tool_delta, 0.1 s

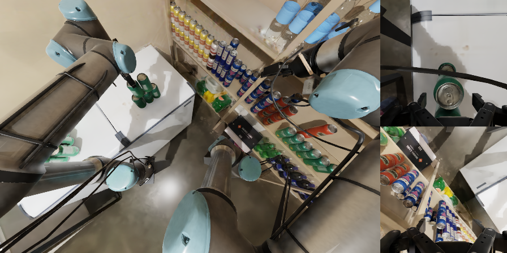R 342 347 316, -3 89 46, -100 0 -6, 88. L -323 524 406, 0 100 -1, -65 1 76, 87. Camera 768, 3 96 27, 100 -3 0

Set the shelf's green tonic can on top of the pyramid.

L500500484500500500501
